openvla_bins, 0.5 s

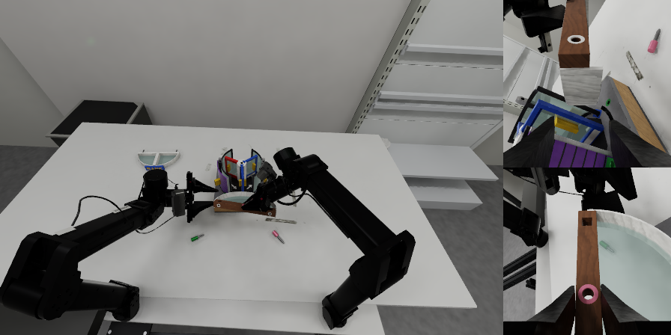R -18 116 618, -83 47 29, 18 -27 95, 20. L -127 97 680, 97 1 25, -8 95 30, 43. Camera 739, 3 -64 -77

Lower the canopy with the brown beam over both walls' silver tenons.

128 128 128 128 128 128 0 149 128 135 130 131 128 122
